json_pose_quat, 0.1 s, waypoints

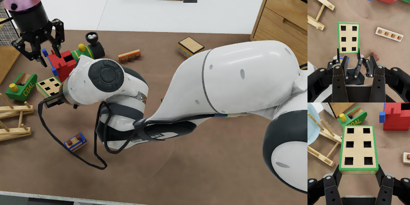R 436 357 125, 32 65 -68, 74 -62 -24, 64. L 480 355 251, 0 0 -100, 80 -60 -1, 45. Camera -7 -2 703, 61 9 -79, 9 -100 -4
{"right": {"position": [0.436, 0.357, 0.125], "rotation": [0.264, -0.850, -0.345, -0.298], "gripper": 0.064}, "left": {"position": [0.480, 0.355, 0.251], "rotation": [0.003, -0.894, -0.448, 0.001], "gripper": 0.045}}

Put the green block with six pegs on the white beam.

{"right": {"position": [0.429, 0.327, 0.155], "rotation": [0.300, -0.899, -0.222, -0.228], "gripper": 0.024}, "left": {"rotation": [0.000, -0.893, -0.450, -0.001]}}
